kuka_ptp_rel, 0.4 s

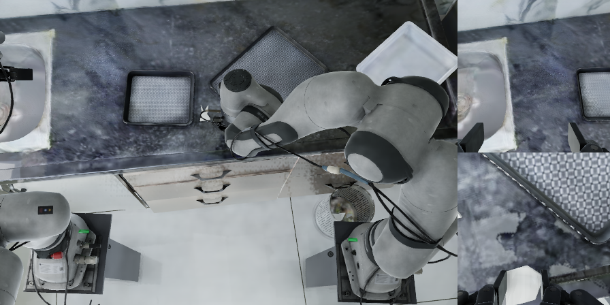R joints 43 23 8 -128 -6 150 59, 343 -40 63, 0 0 -100, -7 -100 0, 39. L joints 7 -64 5 -163 -2 128 12, 349 518 406, 49 -1 -87, -2 -100 0, 89. Camera -148 -22 1326, 32 0 -95, 3 -100 1

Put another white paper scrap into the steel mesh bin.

R: PTP_REL {A1 0.03, A2 -0.47, A3 0.00, A4 -0.30, A5 0.25, A6 -0.27, A7 0.06}
R: GRIP(0.0)
L: GRIP(88.8)
